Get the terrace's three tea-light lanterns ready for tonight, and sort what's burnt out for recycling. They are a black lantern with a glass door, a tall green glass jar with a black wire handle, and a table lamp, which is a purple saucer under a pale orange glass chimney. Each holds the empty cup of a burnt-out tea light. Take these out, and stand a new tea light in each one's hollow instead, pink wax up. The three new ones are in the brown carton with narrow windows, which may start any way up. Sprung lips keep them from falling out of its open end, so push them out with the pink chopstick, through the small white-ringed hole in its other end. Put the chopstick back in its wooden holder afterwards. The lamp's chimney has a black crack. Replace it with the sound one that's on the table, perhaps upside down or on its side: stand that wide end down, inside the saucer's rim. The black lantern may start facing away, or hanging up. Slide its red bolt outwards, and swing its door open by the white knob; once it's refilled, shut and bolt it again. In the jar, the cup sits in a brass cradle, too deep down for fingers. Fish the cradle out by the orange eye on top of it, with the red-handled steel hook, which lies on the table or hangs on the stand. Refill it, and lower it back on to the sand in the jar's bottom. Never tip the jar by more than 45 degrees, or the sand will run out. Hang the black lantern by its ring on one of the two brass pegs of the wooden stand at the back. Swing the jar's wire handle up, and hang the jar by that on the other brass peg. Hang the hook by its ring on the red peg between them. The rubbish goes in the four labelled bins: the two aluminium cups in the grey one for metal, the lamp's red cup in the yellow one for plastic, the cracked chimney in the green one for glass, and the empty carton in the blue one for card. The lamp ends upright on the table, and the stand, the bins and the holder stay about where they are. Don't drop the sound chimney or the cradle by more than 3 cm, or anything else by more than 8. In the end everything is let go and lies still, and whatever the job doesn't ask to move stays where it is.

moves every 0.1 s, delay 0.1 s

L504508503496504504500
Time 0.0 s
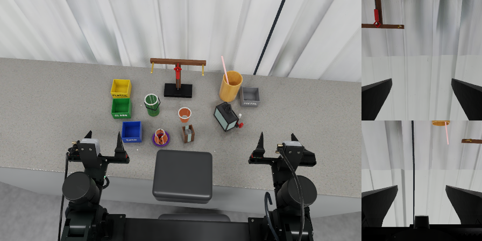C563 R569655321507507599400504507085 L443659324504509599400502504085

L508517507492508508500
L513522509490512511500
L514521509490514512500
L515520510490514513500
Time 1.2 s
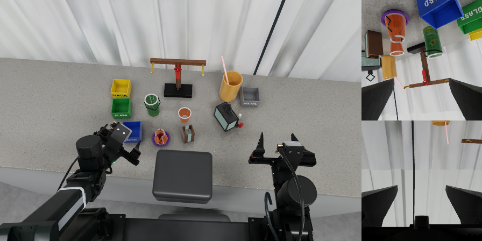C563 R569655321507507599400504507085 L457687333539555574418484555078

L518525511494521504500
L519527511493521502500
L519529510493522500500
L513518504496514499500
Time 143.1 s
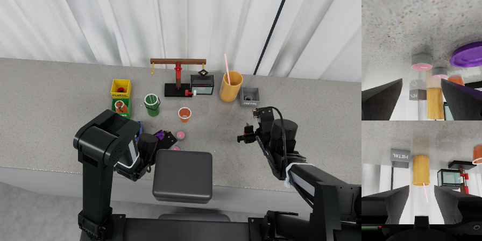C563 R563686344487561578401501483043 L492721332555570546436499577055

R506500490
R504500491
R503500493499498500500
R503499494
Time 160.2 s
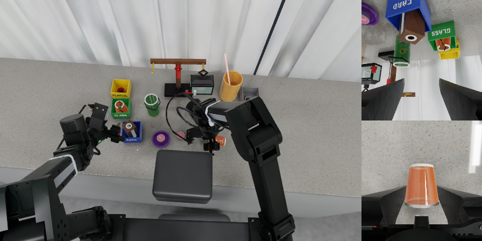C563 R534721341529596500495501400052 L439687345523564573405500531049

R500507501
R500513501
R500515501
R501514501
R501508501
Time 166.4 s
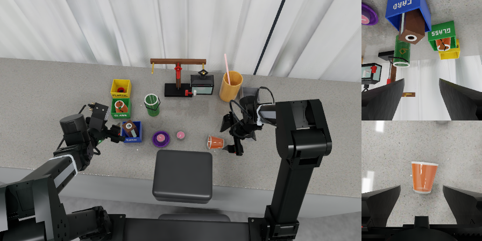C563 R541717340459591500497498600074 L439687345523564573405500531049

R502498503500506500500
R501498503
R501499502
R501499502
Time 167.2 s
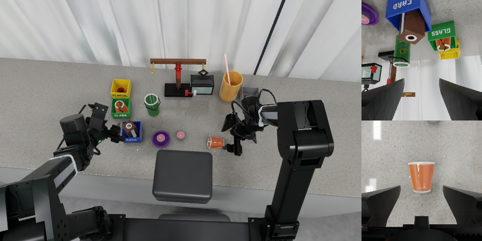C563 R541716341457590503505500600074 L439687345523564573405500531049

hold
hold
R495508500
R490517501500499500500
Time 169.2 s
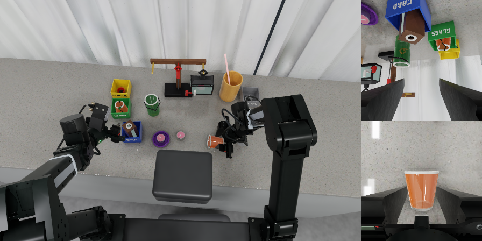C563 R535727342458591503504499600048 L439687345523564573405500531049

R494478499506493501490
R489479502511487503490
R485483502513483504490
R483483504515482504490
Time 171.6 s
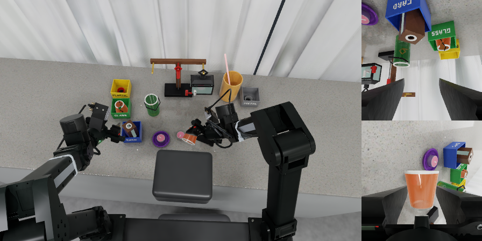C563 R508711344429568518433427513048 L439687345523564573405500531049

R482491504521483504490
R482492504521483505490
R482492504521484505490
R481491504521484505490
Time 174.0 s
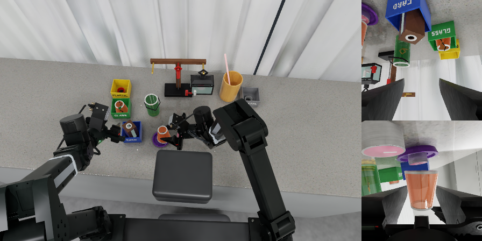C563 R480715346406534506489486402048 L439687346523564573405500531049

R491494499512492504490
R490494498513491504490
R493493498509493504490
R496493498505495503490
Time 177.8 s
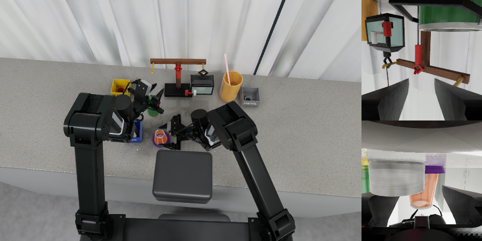C563 R477721346404528502499503400072 L479688386560509579420501561036

L525518522506505495500
L517512513504504497500
L516507514
L519504522
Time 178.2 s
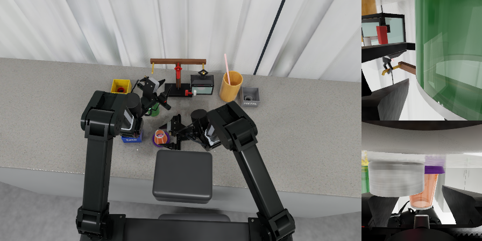C563 R477722346404528502499502400072 L487692394565500576424499565036

L521508523
R513496500 L513511511497500500500
R526493499 L503511503497500500500
R535488500500503499500 L497509501
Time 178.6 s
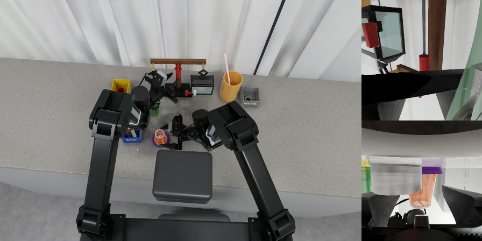C563 R480722346404528501499501400072 L494691400566498575425499566036

R535485499500505499500 L498508500
R534483497499510498500 L499508499
R534483497498514497500 L499509499
R523486501500512498500 L499506499
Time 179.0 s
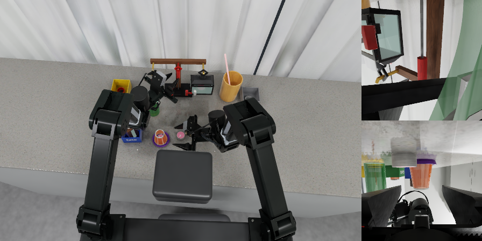C563 R494717344405531509490499401072 L493692401566499576424499566036

R524486503499514497500 L499503500
R530485500498516496500
R525487502499514497500
R526487503499514497500
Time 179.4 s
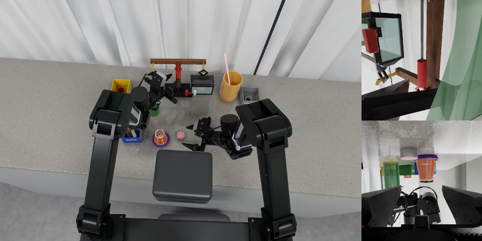C563 R504712343410536524473497404072 L493693401565500576424500565036

R530485500497516497500
R526486502498514497500
R526488502499514497500
R531486499498516496500
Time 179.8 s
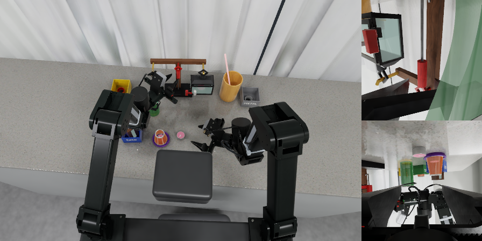C563 R514708343417540538457495410072 L493693401565500576424500565036

R526488501498514497500
R526488501498514497500
R531487498496516496500
R527488500498514497500
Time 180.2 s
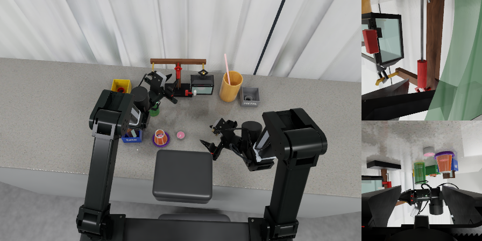C563 R524704342426545550441494419072 L493693401565500576424500565036

R528489499497514497500
R532488497496516496500
R527489499498513497500
R527491498497514497500
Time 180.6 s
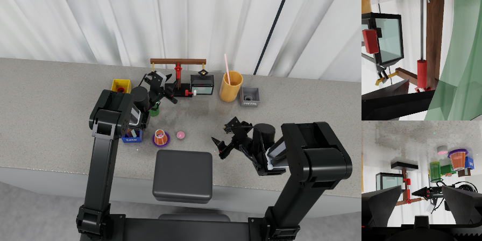C563 R535699342438550561428495431072 L493693401565500576424500565036

R532488496496516496500
R527489498497514496500
R528491497496514497500
R533489495496516497500
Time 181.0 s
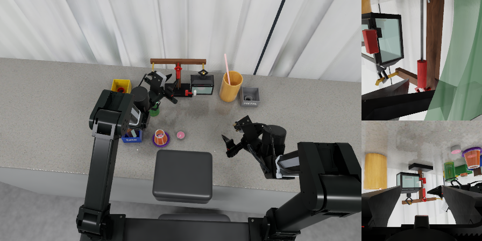C563 R545695341451555568417496444072 L493693401565500576424500565036

R528490497497514497500
R526492496497513497500
R526491496497513497500
R526490497498513496500
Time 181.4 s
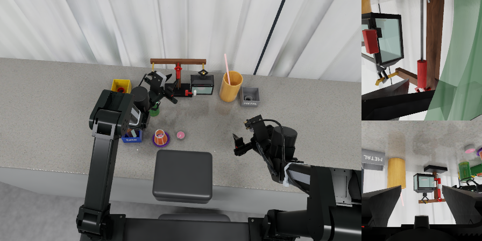C563 R555691339465559573409497459072 L493693401565500576424500565036

R518494498498509497500
R515493500499508498500
R514492501500507498500
R514492501500507498500
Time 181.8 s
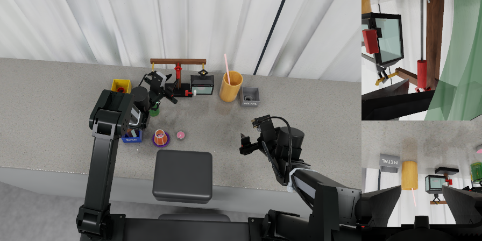C563 R561689338475562574405498469072 L493693401565500576424500565036

R512492501500506499500
R511493501500505499500
R510493502501505498500
R510493502501505498500
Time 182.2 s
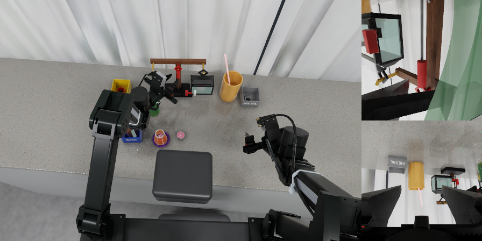C563 R565688337480564574403499475072 L493693401565500576424500565036

R510492502501505498500
R507493502501504499500
R504494502
R503495502
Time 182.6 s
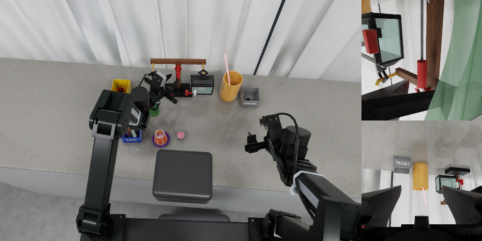C563 R567688337483565574402500478072 L493693401565500576424500565036

R503495503
R503495503
R503495503
R502495503
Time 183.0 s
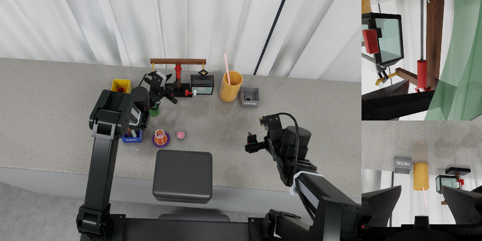C563 R567687337484565575402500479072 L493693401565500576424500565036

R501497502
R500498501
hold
hold
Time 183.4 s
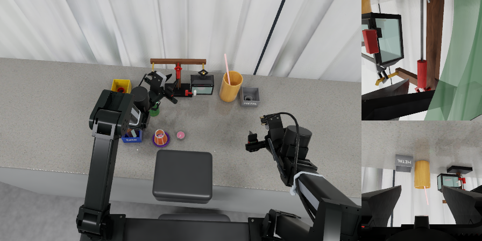C563 R568686338485564576402501480072 L493693401565500576424500565036

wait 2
L504500504
L508500508
L509500509
L506500506
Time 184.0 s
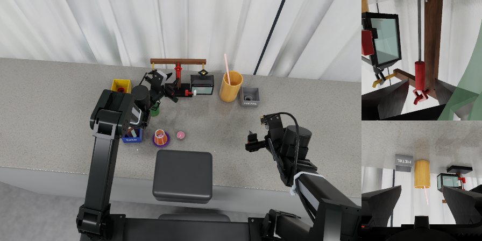C563 R568686338485564576402501480072 L494693403565500576424500565036

L506500505
L506500505
L505500506
L506500506
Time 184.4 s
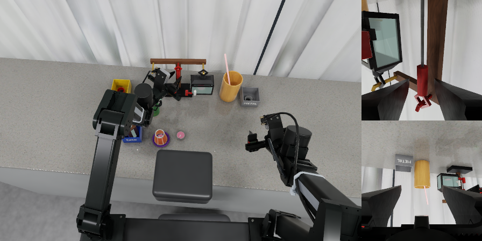C563 R568686338485564576402501480072 L496694404565500576424500565036

L506500505
L504500503
L501500502
L500500501500499500464
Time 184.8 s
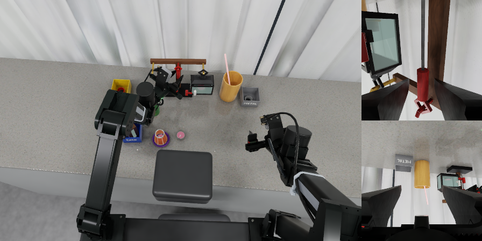C563 R568686338485564576402501480072 L498694406565500576424500565036

L501499501500499500464
L501499501500500500479
L501499500500500500485
L501499500500500500486
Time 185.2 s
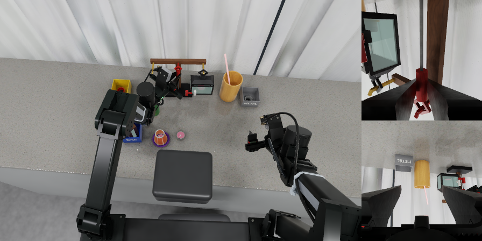C563 R568686338485564576402501480072 L498694406565500576424500565015

L501499500500500500486
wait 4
L500495500
L499490500
L499491500
L500494500
hold
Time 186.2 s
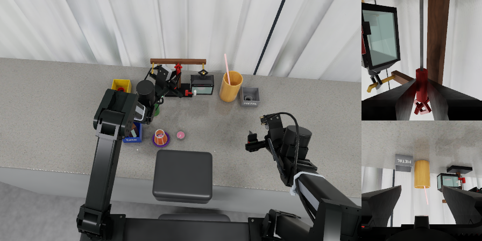C563 R568686338485564576402501480072 L498692406565501576424500565015

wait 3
L500498496
L499498492
L500498489
L500498488
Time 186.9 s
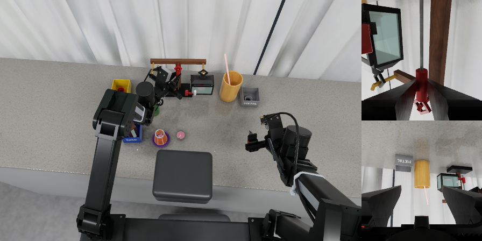C563 R568686338485564576402501480072 L498692404565501576424501565015

L500498488
L500498488
L499498493
L499498498
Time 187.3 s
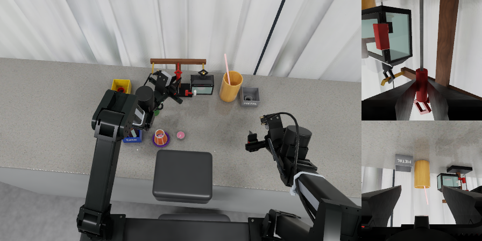C563 R568686338485564576402501480072 L498692399565501576424501565015

L493499491
L487500482
L479488476
L475476473
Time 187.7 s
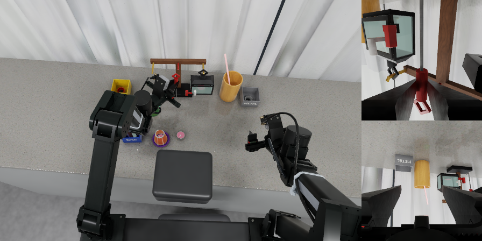C563 R568686338485564576402501480072 L495692394565502576424501565015

L482457482502502499490
L491449492501503500490
L492450494500506500490
L487457492499509501490
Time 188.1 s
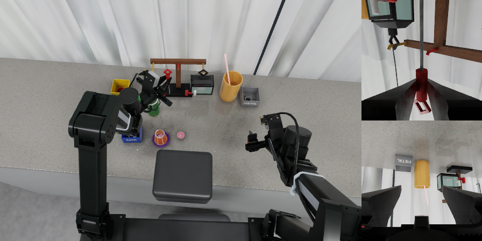C563 R568686338485564576402501480072 L488674388566499575425499566015

L477477488498513501490
L471493484498517501490
L470508482498519501490
L475509484499518501490
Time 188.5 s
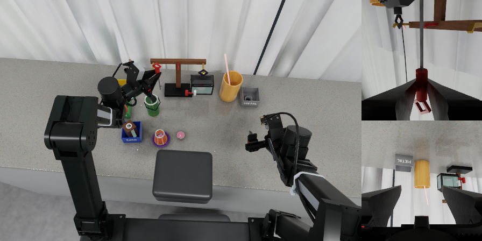C563 R568686338485564576402501480072 L479665384577499563437499577015

L483509487500515501490
L489512491500511500490
L492515494500507500490
L493515495500505500490
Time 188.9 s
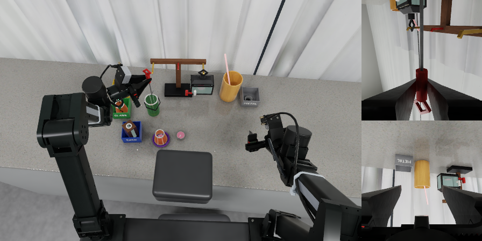C563 R568686338485564576402501480072 L472668380587499550450499587015

L494511497500504500490
L495509497500503500490
L496508498499503500490
L496508498
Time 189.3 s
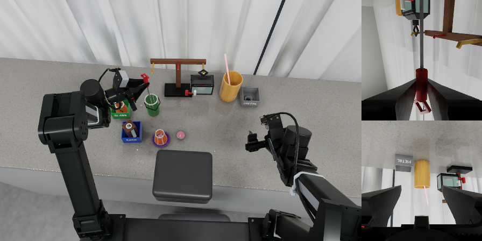C563 R568686338485564576402501480072 L470672379589499546454499589015

L496509498500503500490
L496509498
L497506499
L499503500
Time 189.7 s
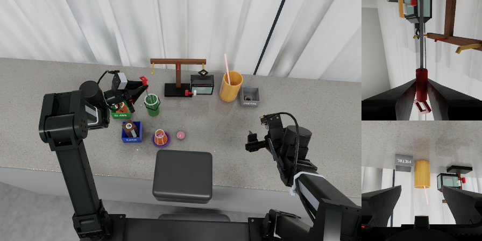C563 R568686338485564576402501480072 L468674378590499543457498590015

L499502500
L499503500
L499503500
hold
hold
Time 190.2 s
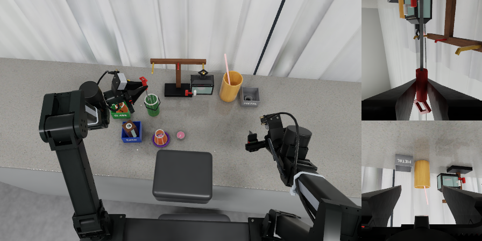C563 R568686338485564576402501480072 L468675378590499543457498590015

hold
L501507500499500500490
L502515500498500501490
L502521499
L501523500
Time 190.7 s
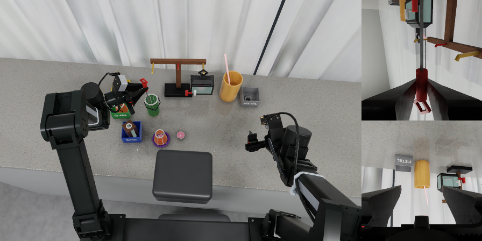C563 R568686338485564576402501480072 L468679378590500543457500590015

L501522500
L501517501
L500513501
L500507500
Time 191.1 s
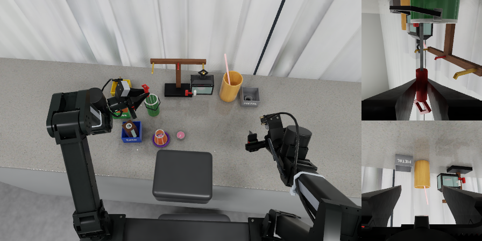C563 R568686338485564576402501480072 L468687378590501543457501590015

L500506500
L500506501
L500508500
L500508500
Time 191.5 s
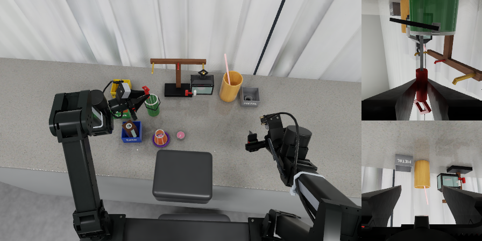C563 R568686338485564576402501480072 L468690378590501543457501590015

L500508500
L500507500
L500504500
hold
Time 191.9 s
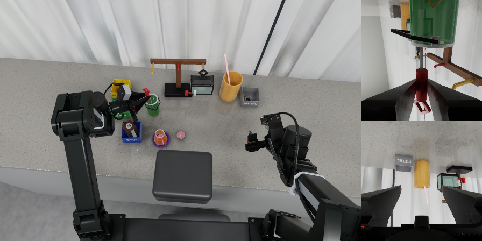C563 R568686338485564576402501480072 L468693378590501543457501590015

hold
hold
L501500502
L503499505
L504500507
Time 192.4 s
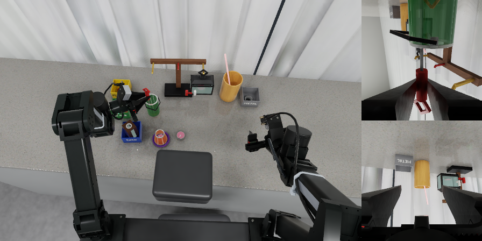C563 R568686338485564576402501480072 L468692378590501543457500590015

L504501508
L503502505
L501501502
L501497500
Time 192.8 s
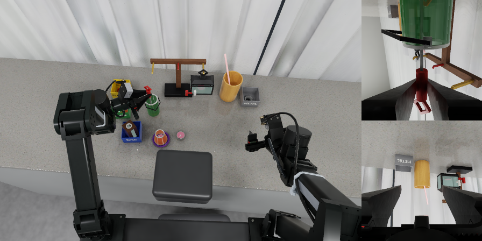C563 R568686338485564576402501480072 L469692380591500542458499591015

L501493500
L501482500
L501473501
L501470501
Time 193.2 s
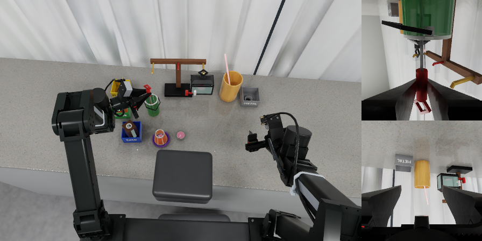C563 R568686338485564576402501480072 L469689380590501543457500590015

L501470500
L501471500
L501470500
L501470500
